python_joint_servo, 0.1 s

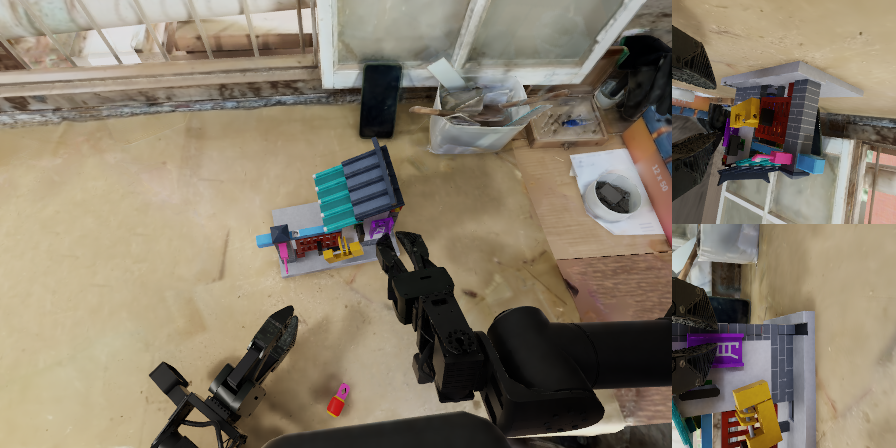R joints -53 -60 82 -151 96 -6 83, 397 -99 123, 86 11 -50, -12 99 1, 14. L joints 44 66 -28 -147 118 -24 -17, 282 78 81, 79 -61 -10, 17 5 98, 45. Camera 164 16 718, 40 -3 -91, -7 -100 0
right.servo_j([-0.926, -1.054, 1.438, -2.633, 1.668, -0.102, 1.453])
right.gripper.move(0.014)
left.servo_j([0.761, 1.159, -0.488, -2.560, 2.065, -0.427, -0.297])
left.gripper.move(0.045)

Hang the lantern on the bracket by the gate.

right.servo_j([-0.920, -1.071, 1.442, -2.683, 1.674, -0.102, 1.487])
right.gripper.move(0.015)
left.gripper.move(0.046)
